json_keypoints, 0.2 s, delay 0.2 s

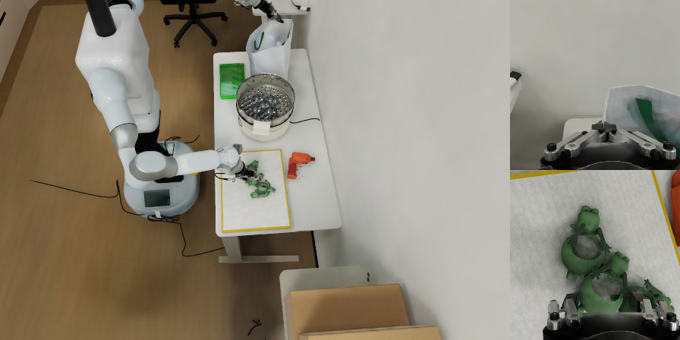R 507 -374 46, 36 7 -93, 89 -33 32, 64. L 730 433 301, 73 1 -68, -1 -100 -4, 3. Camera 469 -1011 1415, 4 45 -89, 100 -8 0
{"right": {"points": [464.0, -382.3, 157.8, 470.1, -360.7, 32.8, 544.3, -388.1, 59.5]}, "left": {"points": [642.7, 431.8, 382.7, 729.9, 422.0, 300.1, 730.3, 444.9, 300.9]}}

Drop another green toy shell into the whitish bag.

{"right": {"points": [468.7, -384.7, 171.6, 492.1, -368.8, 53.1, 529.5, -382.7, 66.1]}, "left": {"points": [642.7, 431.9, 383.0, 730.0, 423.5, 300.4, 730.3, 443.4, 301.1]}}
